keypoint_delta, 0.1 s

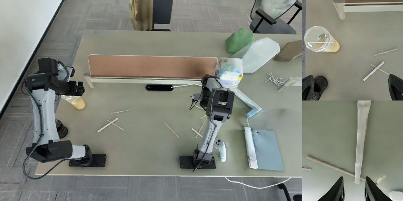R 395 953 524, 24 95 -21, 47 8 88, 29. L -374 672 464, 2 88 48, 100 -1 -3, 98. Camera 992, 2 86 52, 100 -2 0

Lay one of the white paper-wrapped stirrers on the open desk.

R496514500505505517502499508
